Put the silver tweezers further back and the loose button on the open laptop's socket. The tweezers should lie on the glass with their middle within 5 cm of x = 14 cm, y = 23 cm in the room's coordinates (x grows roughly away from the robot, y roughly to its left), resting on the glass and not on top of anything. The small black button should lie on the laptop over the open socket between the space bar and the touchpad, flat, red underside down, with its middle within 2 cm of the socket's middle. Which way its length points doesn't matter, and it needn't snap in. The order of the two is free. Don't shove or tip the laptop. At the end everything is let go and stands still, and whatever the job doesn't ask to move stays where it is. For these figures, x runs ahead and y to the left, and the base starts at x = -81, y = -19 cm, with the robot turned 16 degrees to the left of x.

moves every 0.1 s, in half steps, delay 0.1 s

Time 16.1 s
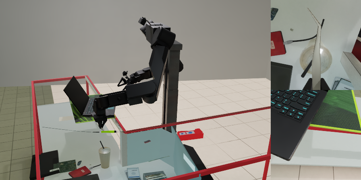C519 R470678762418552478466486593099e578639808 L446693634495599513586498550008e517623611

L435456489497458506500
L413472488497444508500
L400484504503442506500
L404492505503442505500e438510538
L412498494502446502500e437500536
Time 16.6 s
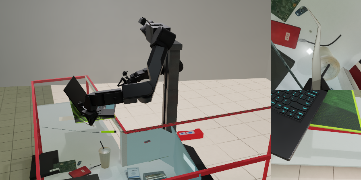C519 R470678762418552478466486593099e578639808 L430688632489599508554500584008e511626617

L419498487500452502500
L444512494500472500500
L465520501
L485518490
L495512489
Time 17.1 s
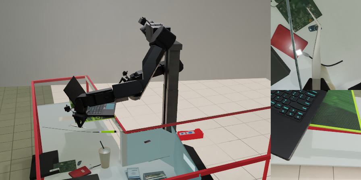C519 R470678763418552478466486593099e578639808 L416691631487599505529499596008e499626624

L494502497
L492494501
L490490501
L490488501
L490488501
L490490501
